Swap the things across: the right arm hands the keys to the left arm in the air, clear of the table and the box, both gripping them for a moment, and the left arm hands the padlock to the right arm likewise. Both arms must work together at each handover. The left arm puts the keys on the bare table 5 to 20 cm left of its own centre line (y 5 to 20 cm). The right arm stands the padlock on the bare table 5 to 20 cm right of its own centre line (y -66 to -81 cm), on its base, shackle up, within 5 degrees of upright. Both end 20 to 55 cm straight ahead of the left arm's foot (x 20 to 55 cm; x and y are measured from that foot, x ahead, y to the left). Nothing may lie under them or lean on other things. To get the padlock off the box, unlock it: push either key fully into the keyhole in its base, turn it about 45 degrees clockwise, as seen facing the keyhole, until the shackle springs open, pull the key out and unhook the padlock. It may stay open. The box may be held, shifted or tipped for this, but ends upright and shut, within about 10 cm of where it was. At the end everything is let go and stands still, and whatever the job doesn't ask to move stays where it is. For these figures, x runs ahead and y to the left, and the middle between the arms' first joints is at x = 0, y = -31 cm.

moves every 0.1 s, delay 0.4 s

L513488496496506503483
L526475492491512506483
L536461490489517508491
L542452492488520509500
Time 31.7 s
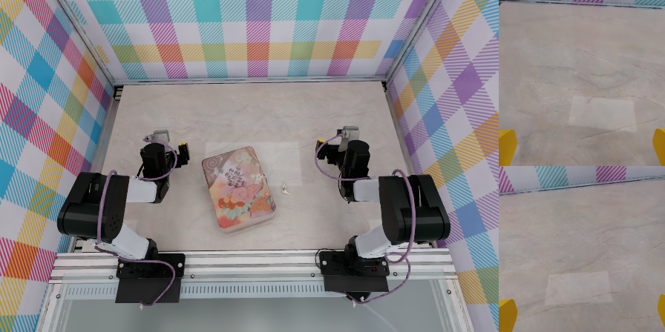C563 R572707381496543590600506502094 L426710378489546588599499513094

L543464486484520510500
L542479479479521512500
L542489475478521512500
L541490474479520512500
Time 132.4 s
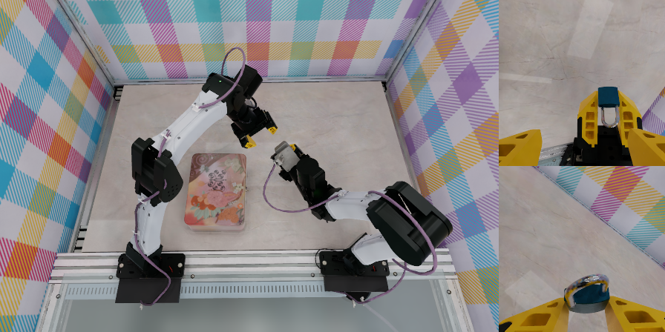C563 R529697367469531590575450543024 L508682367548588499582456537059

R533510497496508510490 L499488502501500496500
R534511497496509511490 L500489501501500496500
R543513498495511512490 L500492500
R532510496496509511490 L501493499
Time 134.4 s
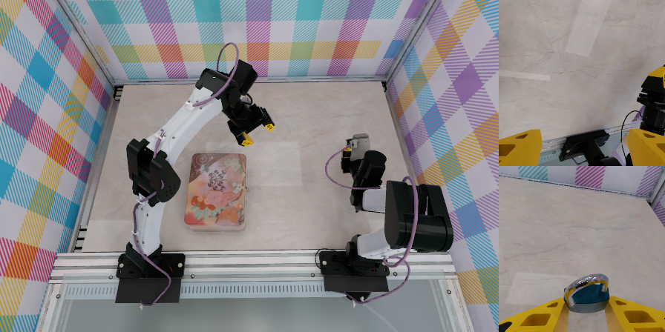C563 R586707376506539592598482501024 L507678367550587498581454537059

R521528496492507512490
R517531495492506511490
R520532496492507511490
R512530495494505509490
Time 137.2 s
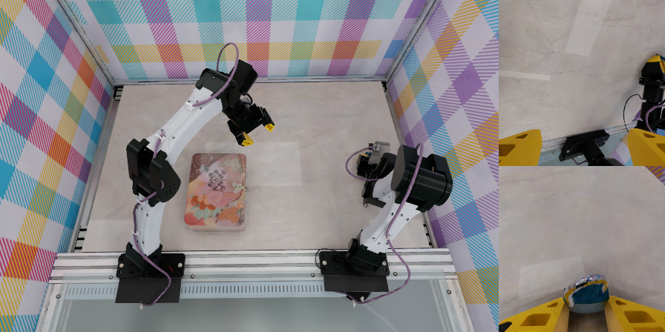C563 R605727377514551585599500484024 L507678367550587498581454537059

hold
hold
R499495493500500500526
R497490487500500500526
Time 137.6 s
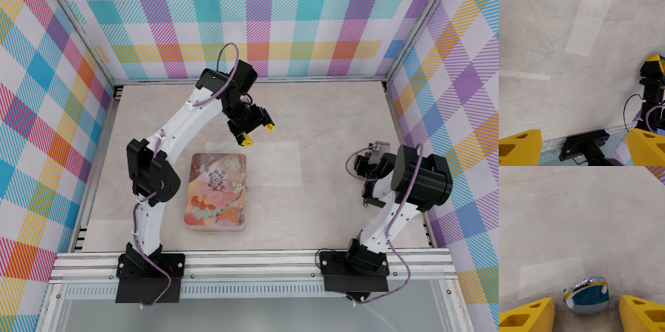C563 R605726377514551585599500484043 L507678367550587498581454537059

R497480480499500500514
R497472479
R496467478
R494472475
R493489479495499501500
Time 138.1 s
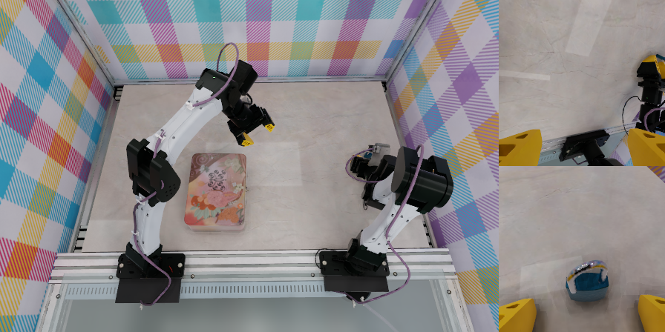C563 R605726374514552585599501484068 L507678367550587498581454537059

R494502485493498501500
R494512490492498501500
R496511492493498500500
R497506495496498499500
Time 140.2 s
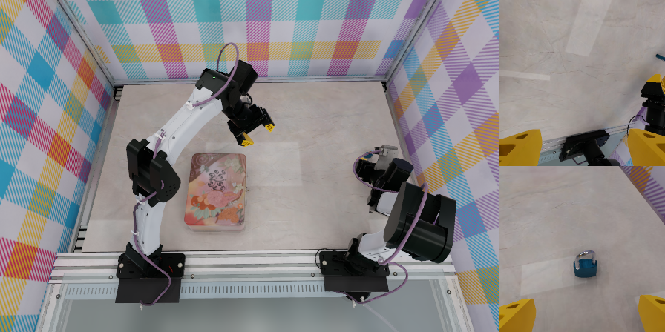C563 R603714366514552584599500484068 L507678367550587498581454537059

hold
hold
hold
hold
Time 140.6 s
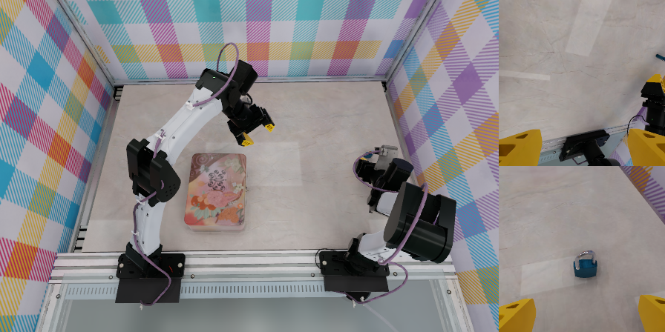C563 R603714366514552584599500484068 L507678367550587498581454537059

done
